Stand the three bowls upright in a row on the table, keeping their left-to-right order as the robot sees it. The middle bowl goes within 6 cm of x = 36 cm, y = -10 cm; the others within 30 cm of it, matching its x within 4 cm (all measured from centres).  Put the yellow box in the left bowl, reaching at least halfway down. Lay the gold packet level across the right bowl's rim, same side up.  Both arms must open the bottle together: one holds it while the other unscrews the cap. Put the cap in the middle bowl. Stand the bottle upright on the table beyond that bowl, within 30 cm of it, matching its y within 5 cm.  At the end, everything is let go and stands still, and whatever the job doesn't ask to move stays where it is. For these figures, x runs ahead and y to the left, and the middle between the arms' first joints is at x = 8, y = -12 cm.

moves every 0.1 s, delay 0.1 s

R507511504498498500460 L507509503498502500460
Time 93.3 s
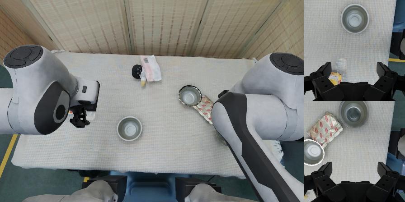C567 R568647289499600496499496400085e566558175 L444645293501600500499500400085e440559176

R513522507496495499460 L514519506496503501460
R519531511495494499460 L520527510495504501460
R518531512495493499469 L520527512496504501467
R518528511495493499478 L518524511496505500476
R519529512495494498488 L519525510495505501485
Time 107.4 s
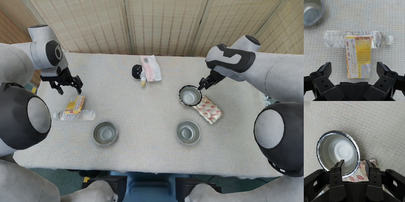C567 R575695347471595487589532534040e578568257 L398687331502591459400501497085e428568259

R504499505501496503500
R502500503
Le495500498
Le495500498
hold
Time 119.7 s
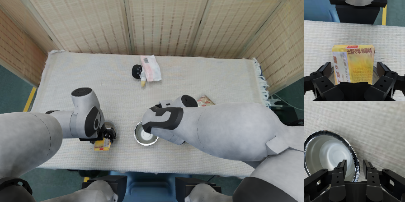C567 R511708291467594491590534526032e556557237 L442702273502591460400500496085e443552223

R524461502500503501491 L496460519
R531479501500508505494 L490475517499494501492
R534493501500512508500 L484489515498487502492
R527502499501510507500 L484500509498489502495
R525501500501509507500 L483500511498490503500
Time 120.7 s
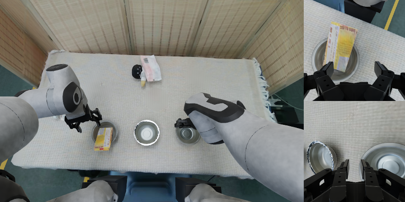C567 R541697293449585508585552495023e563552219 L428688287508590458409490461077e440552225

R529500501501510508500 L480500512498489503500
R528500503501511508500 L481501513498486503500
R527501502502510507500 L482501512499488503500
R528501501502510508500 L480501512498489502500
R528500502501512508500 L481501512498487504500
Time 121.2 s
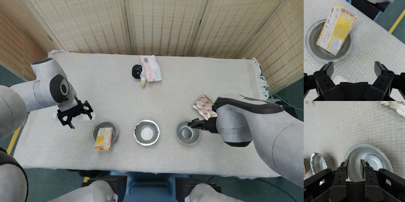C567 R555697294441579519577562483023e567552221 L419688293512590458419485444077e435554231

R527500502501510507500 L481500512498489503500
R528501503501510507500 L481501512498489503500
R528502503501511508500 L481500513498486503500
R527501503501510507500 L482500513499489502500
R523503501502510506500 L479501513498487502500
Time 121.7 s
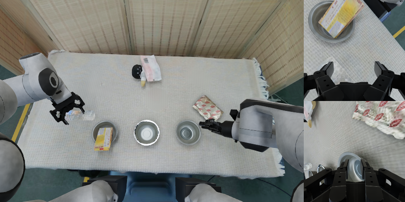C567 R572698294437569535562572468023e574553225 L408688300517590459436478426077e430556238

R517504502501512505500 L477501516498483504500
R516506502502517504500 L471501519498482504500
R516506501503518503500 L471500519498482504500
R512507500503519501500 L473500518497482504500
R512507501503519501500 L474501519497482504500
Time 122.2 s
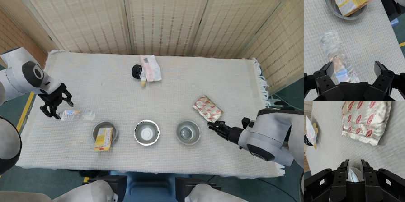C567 R581701295446565554546576454023e579554228 L394688308522590462466471411077e424560245

R507505500502511501500 L484501512498490502500
R505504501502509501500 L487501510499492502500
R508504503502511501500 L487500510499490503500
R508505500502512501500 L482501511499489502500
R504504499501507501500 L488502507499493500500
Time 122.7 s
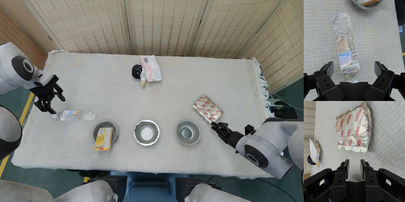C567 R585704295458562566534578448023e580555230 L385688314524590465487467406077e421564249

R504501501501506501500 L493501506500495501500
R504502502501506501500 L494500507500495501500
R503503500501506500500 L493501506500495501500
R503502500501505500500 L493502505499495501500
R503501501501505501500 L494501505499496501500
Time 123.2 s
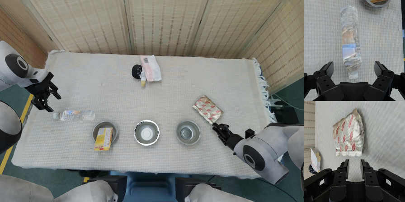C567 R587706295464561570528579445023e581556231 L382688317525591466496466406077e418566252

R503501501501505501500 L494501505499496500500
R503502501502505501500 L494501505500496500500
R501501500501504500500 L496502503
L499501502
hold
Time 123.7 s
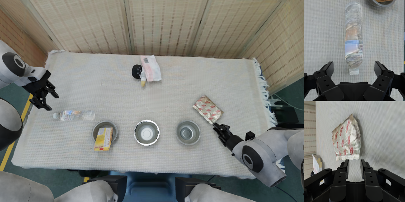C567 R589707295469561573523580444023e582556232 L379688318526591467501466406077e417567253

R499498501
hold
hold
hold
hold
